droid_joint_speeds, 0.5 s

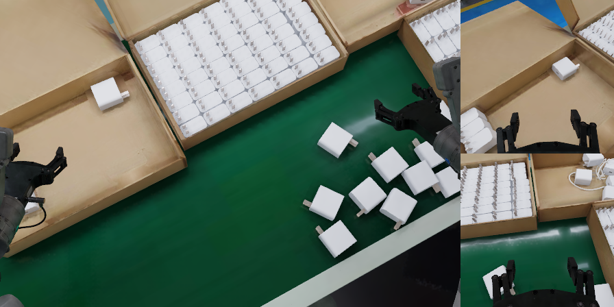R joints -5 14 23 -117 -9 55 48, 467 -314 150, 79 23 -57, 26 -96 -2, 70. L joints 3 16 -22 -116 12 55 -50, 467 330 150, 80 -20 -57, -25 -97 -1, 70. Camera 124 46 1097, 29 -5 -96, -16 -99 0

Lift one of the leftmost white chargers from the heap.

[0.00, 0.34, -0.16, 0.12, -0.01, -0.22, 0.25, 0.00, 0.00, 0.00, 0.00, 0.00, 0.00, 0.00, 0.00, 0.00]
